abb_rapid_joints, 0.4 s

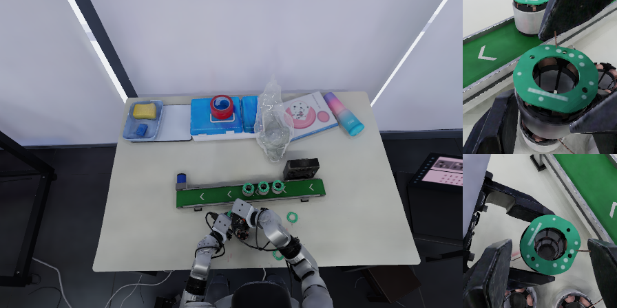R joints -46 -10 29 -5 -1 71 43, 309 54 110, 29 65 -70, 91 -41 0, 53. L joints -5 15 -11 -18 -3 36 -25, 312 62 74, 73 -53 -43, -58 -82 2, 44. Camera 51 51 1084, 46 1 -89, 0 -100 -2
T_ROB_R: MoveAbsJ [-46.1,-9.9,28.9,-5.0,-0.7,70.6,42.9], vmax, fine, tool0;
T_ROB_R: g_MoveTo 53.1;
T_ROB_L: MoveAbsJ [-5.3,14.9,-10.6,-17.8,-3.0,36.1,-25.4], vmax, fine, tool0;
T_ROB_L: g_MoveTo 43.7;

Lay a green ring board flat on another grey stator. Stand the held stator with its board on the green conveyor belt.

T_ROB_R: MoveAbsJ [-37.9,-23.3,24.5,-25.1,1.7,77.7,49.5], vmax, fine, tool0;
T_ROB_R: g_MoveTo 54.3;
T_ROB_L: g_MoveTo 32.5;
